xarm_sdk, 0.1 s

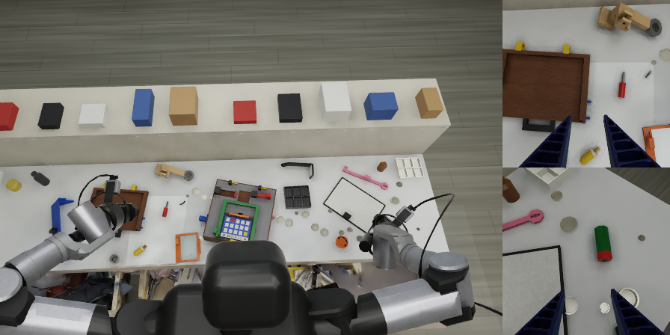R 328 -569 89, 48 -48 -73, -73 -68 -3, 49. L 393 379 194, 51 -1 -86, -1 -100 0, 37. Camera -1 -26 1341, 42 -2 -91, -4 -100 1
right.set_servo_cartesian([328.0, -568.8, 88.7, -177.9, -42.8, -48.4])
right.set_gripper_position(406)
left.set_servo_cartesian([392.6, 378.7, 194.1, 180.0, -31.0, -0.7])
left.set_gripper_position(302)

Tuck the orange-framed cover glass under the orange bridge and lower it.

right.set_servo_cartesian([328.3, -595.1, 82.8, -179.3, -44.6, -46.0])
right.set_gripper_position(404)
left.set_servo_cartesian([392.4, 379.0, 193.9, 179.9, -30.9, -0.7])
left.set_gripper_position(300)
